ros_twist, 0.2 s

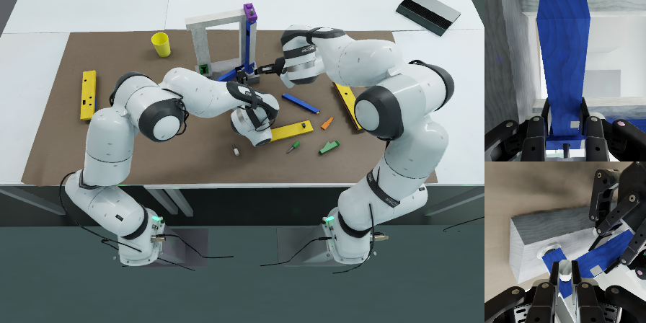R 589 -69 103, 37 69 -62, -49 71 50, 15. L 592 15 96, 96 27 2, -2 -2 100, 32. Camera -226 3 1034, 40 0 -92, -1 -100 0

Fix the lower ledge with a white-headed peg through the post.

right_twist: {linear: {x: 0.020, y: 0.013, z: 0.000}, angular: {x: 0.00, y: 0.00, z: 0.00}}
right_gripper: {position: 0.000}
left_twist: {linear: {x: 0.000, y: 0.000, z: 0.000}, angular: {x: 0.00, y: 0.00, z: 0.00}}
left_gripper: {position: 0.000}
